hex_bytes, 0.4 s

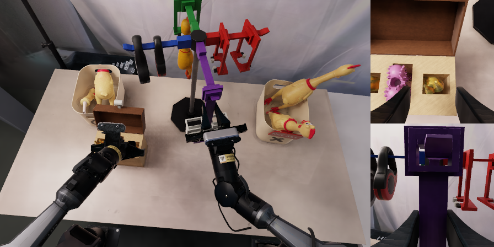R 80 517 300, -19 -13 97, 98 -3 19, 26. L -189 702 266, 5 81 58, 100 0 -9, 49. Camera 902, 2 90 44, 100 -2 0

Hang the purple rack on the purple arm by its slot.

7BA80987280986D804FFF8008008008008008007F3
